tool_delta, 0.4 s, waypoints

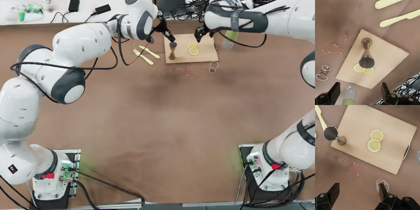R 234 784 761, -8 99 13, 90 1 44, 70. L 53 806 808, 43 86 27, -54 0 84, 71. Camera 1036, -1 90 44, 100 1 0

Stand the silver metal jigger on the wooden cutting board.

R500500500500500500499 L513497499501501502499
